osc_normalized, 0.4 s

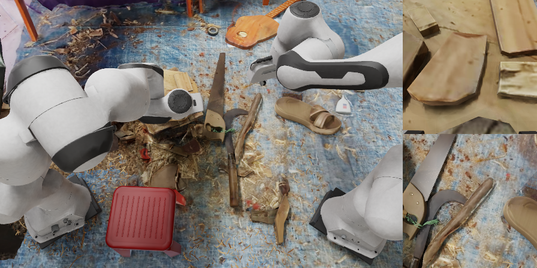R 369 -202 324, 2 2 -100, 36 -93 -1, 69. L 352 128 136, 44 14 -89, 27 -96 -2, 60. Camera -234 14 1115, 45 1 -90, 5 -100 1

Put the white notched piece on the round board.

[0.000, 0.000, 0.000, 0.000, 0.000, 0.000, -0.79, 0.001, 0.002, -0.046, 0.000, 0.000, 0.000, -0.38]
